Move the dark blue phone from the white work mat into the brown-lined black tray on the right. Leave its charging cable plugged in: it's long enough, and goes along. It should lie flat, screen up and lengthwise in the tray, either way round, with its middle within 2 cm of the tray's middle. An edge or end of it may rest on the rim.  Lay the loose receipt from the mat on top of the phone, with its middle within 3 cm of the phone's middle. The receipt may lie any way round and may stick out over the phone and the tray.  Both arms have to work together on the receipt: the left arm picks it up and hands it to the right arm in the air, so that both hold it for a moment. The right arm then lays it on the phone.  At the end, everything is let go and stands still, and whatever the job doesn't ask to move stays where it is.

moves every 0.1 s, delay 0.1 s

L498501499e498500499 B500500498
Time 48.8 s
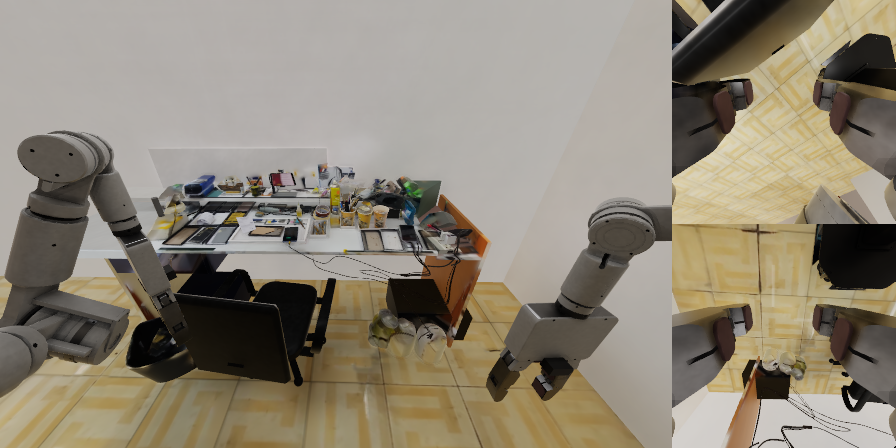C529 R612660323500600496400500501101e673521282 L394633347504600495575494434102e364592318 E500530

L491503497499500499500e490502495
L484507493498501498500e481503490
L476511488497502497500e472505484
L470512484497503496500e466506479
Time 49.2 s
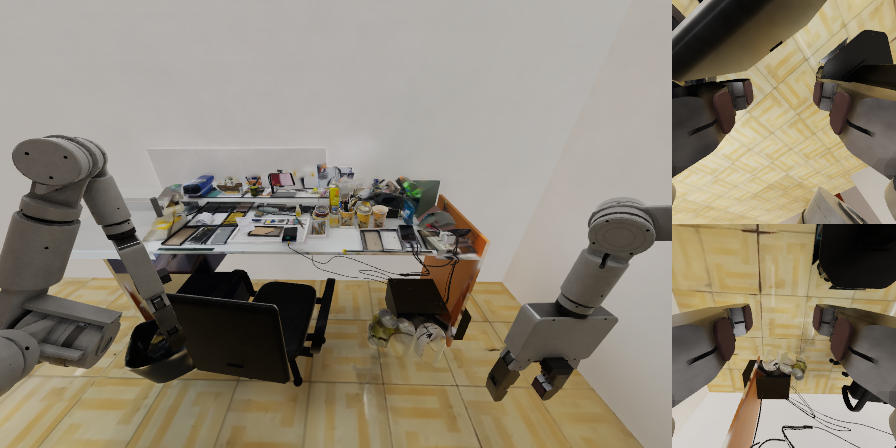C529 R612660323500600496400500501101e673521282 L390636344507599492572489432102e357593314 E500530

L464513480497503496500e460504473
L460512477497503495500e455502466
L456509473497503495500e452498460
L453506470498504495500e451493455
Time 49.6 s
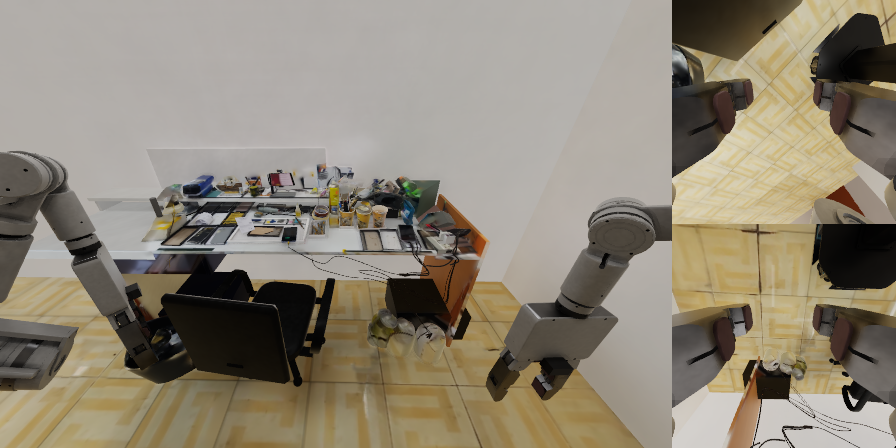C529 R612660323500600496400500501101e673521282 L375641335516598486566479428102e340594300 E500530

L452501469500504495500e450487448
L452495468502504495500e452479444
L451488467503506497500e457471443
L453481468504507499500e463462443
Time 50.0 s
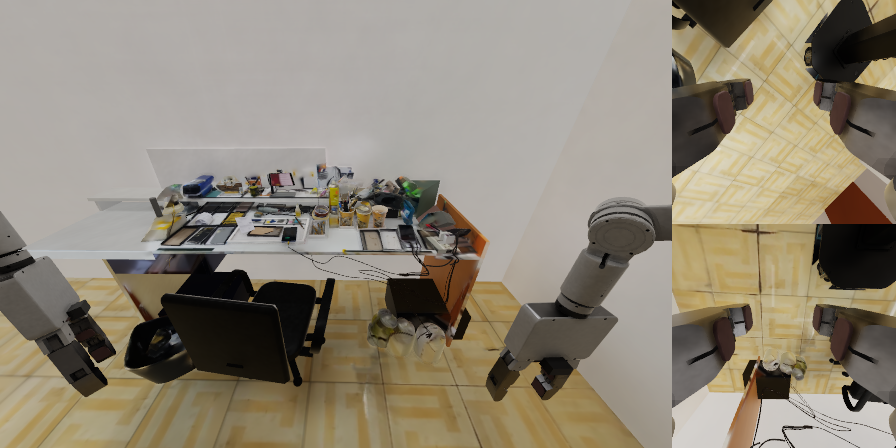C529 R612660323500600496400500501101e673521282 L356640321523596487556476421102e321586278 E500530

L457474471505507500500e469455444
L462468474506508501500e476448446
L467464478507510503500e484442450
L473460483507512505500e492438457
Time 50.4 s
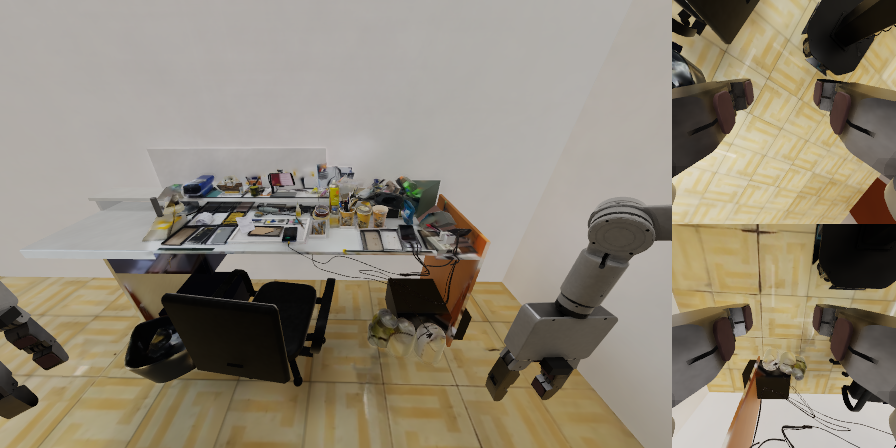C529 R612660323500600496400500501101e673521282 L342627311523597493544483412102e311566256 E500530

L479458487506513506500e500435464
L488458491506515506500e507437470
L494460494505516508500e512437477
L499462498504515508500e517441483
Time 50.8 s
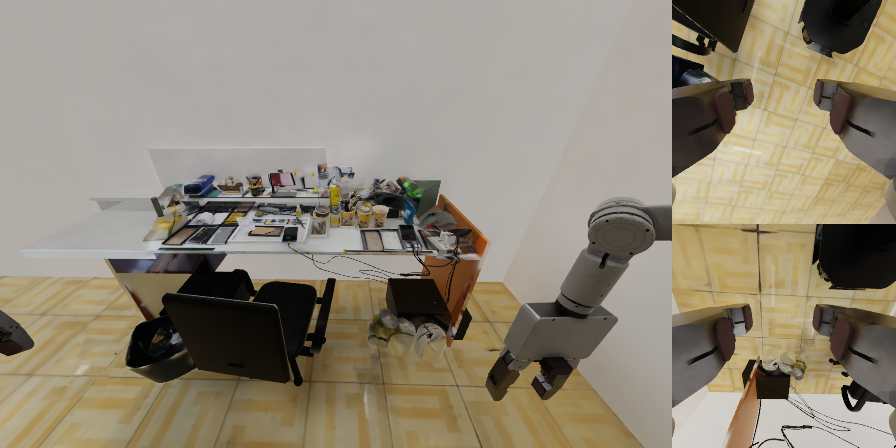C529 R612660323500600496400500501101e673521282 L338610308515599499522495403102e312541243 E500530

L505465501503515508500e521445489
L509470503503515507500e522451493
L510475504502514506500e522458496
L511480504501512506500e521464500
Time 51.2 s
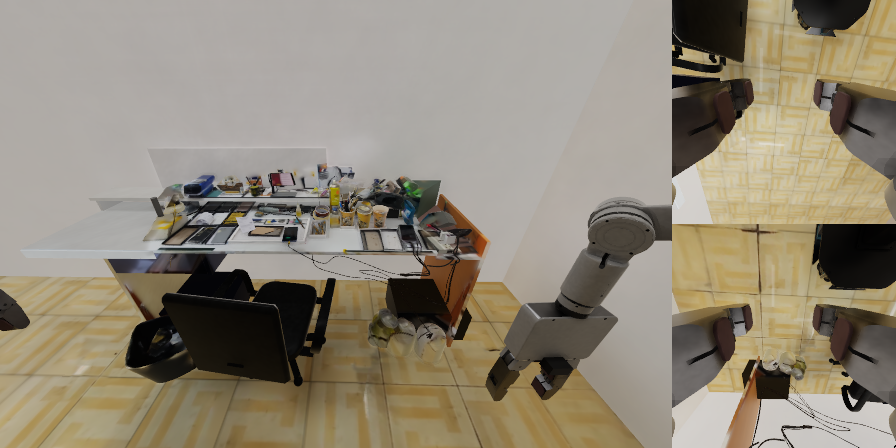C529 R612660323500600496400500501101e673521282 L343597309507600501499501400102e320521239 E500530

L509485503500510506500e519472501
L507490502500508504500e514480502
L503495501500504502500e508489501
L499497500e504495500
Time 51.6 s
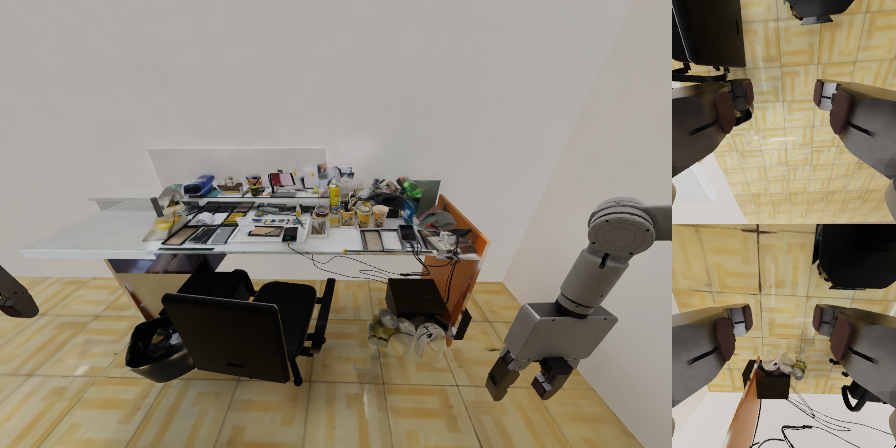C529 R612660323500600496400500501101e673521282 L347592311502600501488502401102e326512239 E500530

L498499499
L498500499
L498500499
L498499499
L498499498
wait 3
R497498499500502501500e500499499
R488494497498508503500e499497498
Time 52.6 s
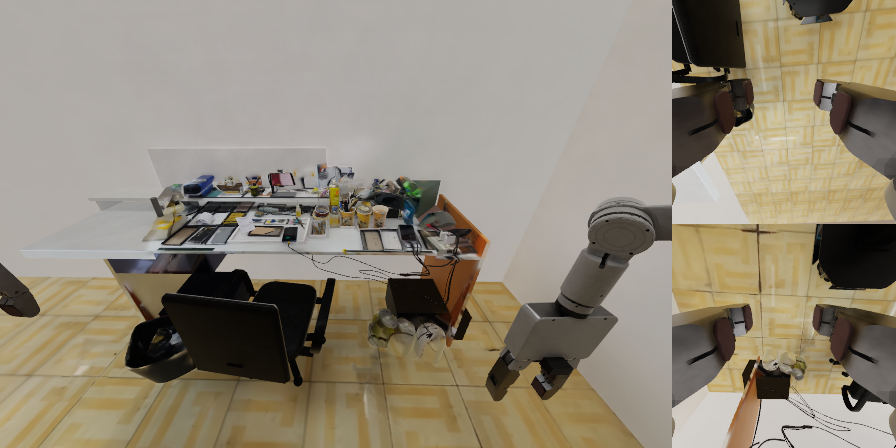C529 R611660323499600496400499502101e673520282 L347592311502600501488501401102e326511239 E500530

R475488494497515506500e498495498
R464481493496521508500e499493495
R455473495494527511500e498492494
R447466498492531513500e498490492
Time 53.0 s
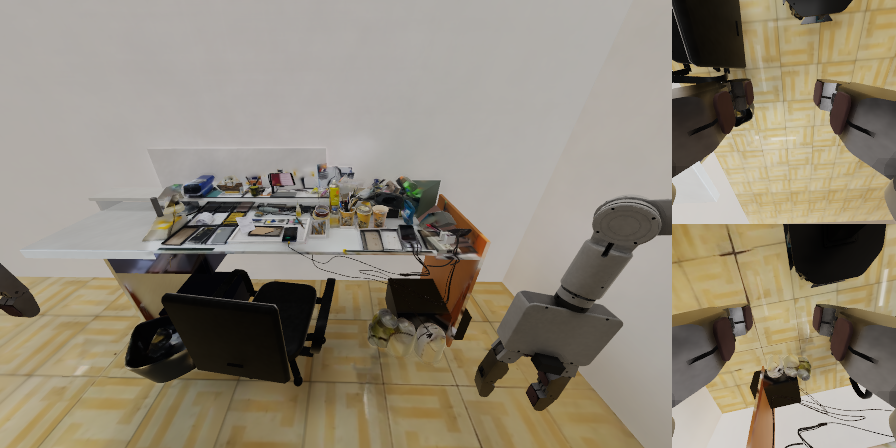C529 R596652319484598491407488534101e673518280 L347592311502600501488501401102e326511239 E500530

R442458502490533514500e497489493
R439450508489535515500e497489492
R439444512487535515500e497489491
R442439518486534515500e496489491
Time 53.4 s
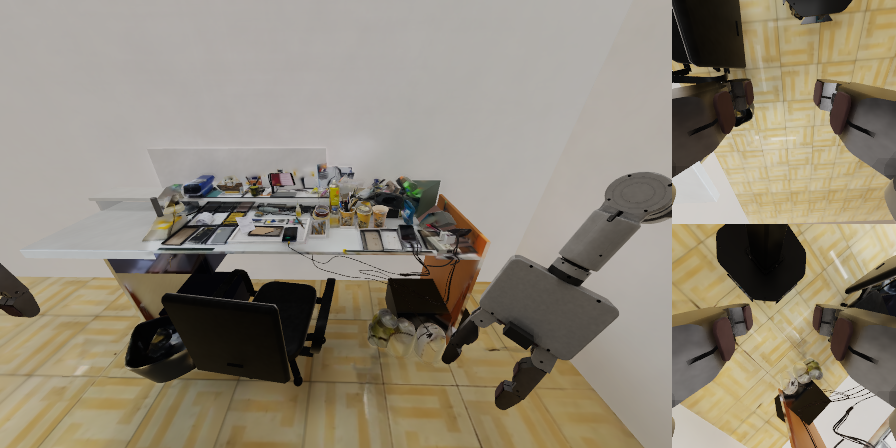C529 R570631321458590489441482579101e672514276 L347592311502600501488501401102e326511239 E500530

R449438521487532515500e497489490
R454438522487529515500e498490488
R462443521487524514500e498492492
R471451519489519512500e498494494
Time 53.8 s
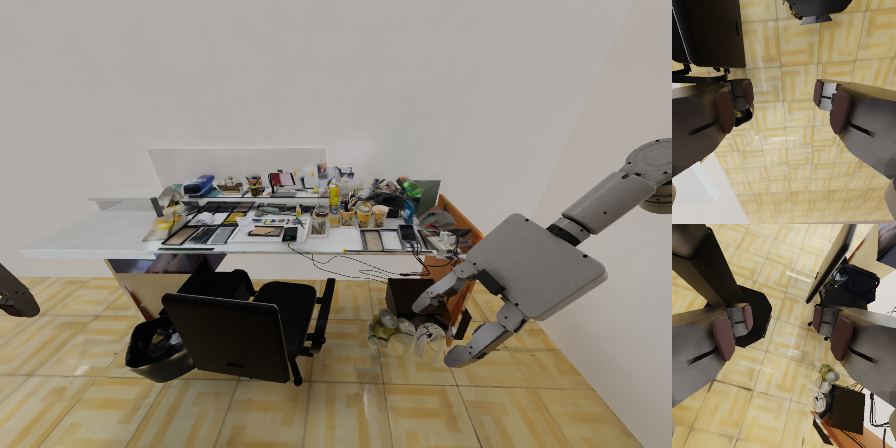C529 R549604330435576495485493599101e671510272 L347592311502600501488501401102e326511239 E500530

R481463515492514508500e499495495
R490477509495508505500e499497497
R497491504499502502500e499499499
hold
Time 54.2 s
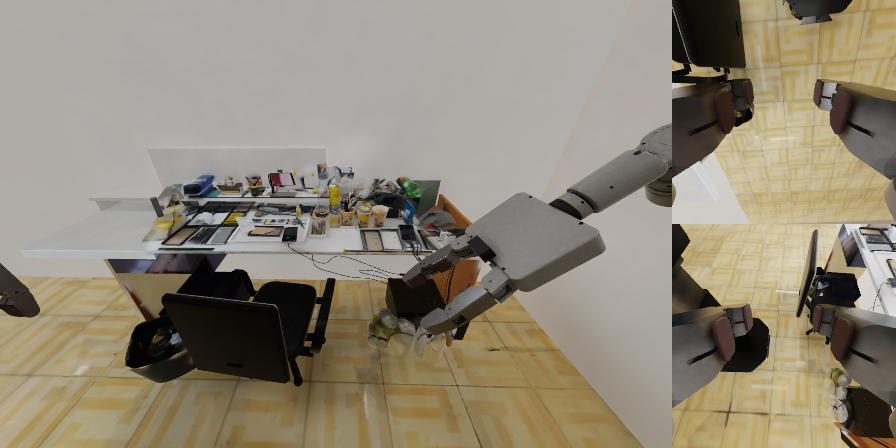C529 R544594335428570499499501600101e670509270 L347592311502600501488501401102e326511239 E500530

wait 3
B505498500
B510497499
B514496499
B518494499
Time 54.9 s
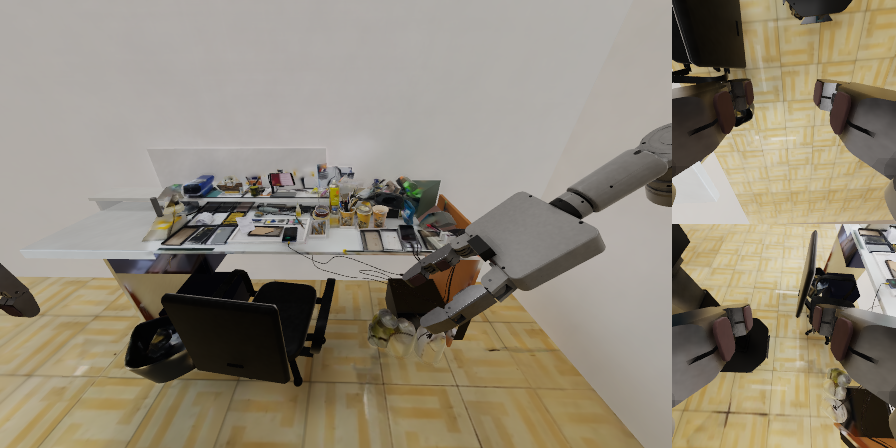C529 R544594336428570499499500600101e671509271 L347592312502600501488501401102e326511240 E500530

B519494498
B519493498
B519494498
B519494498
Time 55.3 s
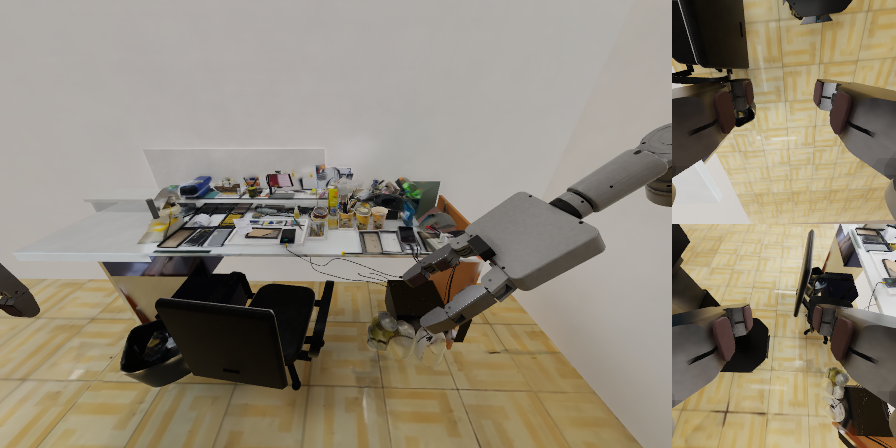C529 R545591333428570499499500600101e672506268 L348589309502600501488501401102e328508237 E500530

B519494499
B520494499
B520493498
B520493498
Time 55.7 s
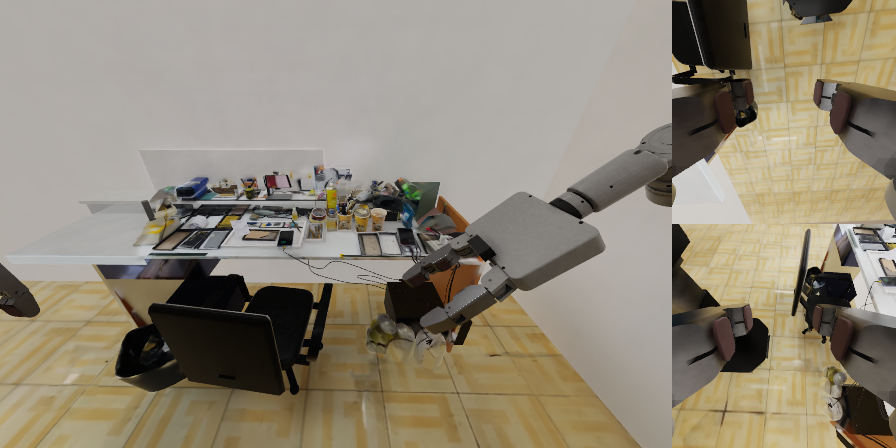C529 R543591334428570500501500600101e668506267 L345590314502600501486501401102e323509242 E500530

B519493498
B519494498
B519494498
B519494499
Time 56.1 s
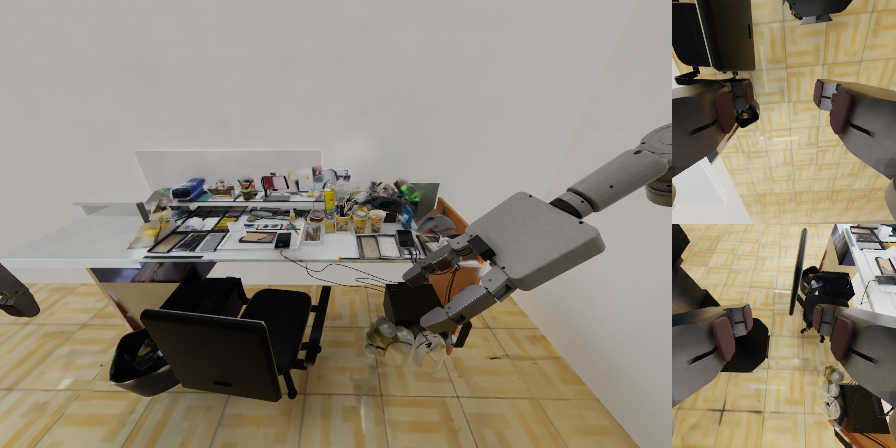C529 R543590338428570499499500600101e670505273 L346588314502600501488501401102e326507242 E500530

B519494499
B519493498
B519493498
B519493498
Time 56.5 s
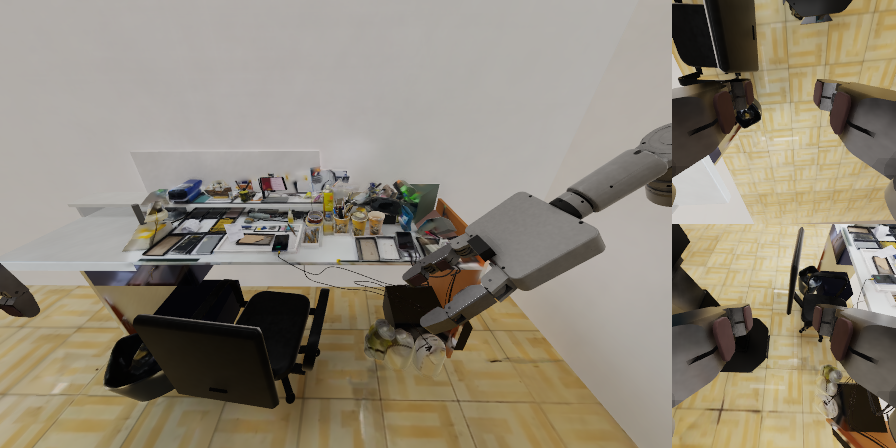C530 R544591335428570499499500600101e670506270 L346589312502600501487501401102e325508241 E500530

B520494498
B520494499
B520494499
B519494498
